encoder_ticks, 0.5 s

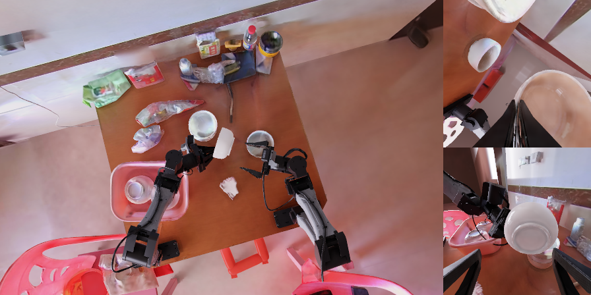R joints 3 64 25 34 -59 -1, 284 -149 249, 47 88 -4, 88 -47 -3, 86. L joints -32 105 59 25 47 -109, 339 -50 181, 14 -96 -24, 60 -11 79, 7. Camera 255 -58 1461, 7 -1 -100, -27 -96 -1
2082,2771,2337,2438,1380,2033,86,1679,3246,2724,2329,2585,804,7

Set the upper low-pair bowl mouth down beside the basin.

2109,2781,2362,2455,1423,2048,86,1690,3188,2688,2368,2607,771,0
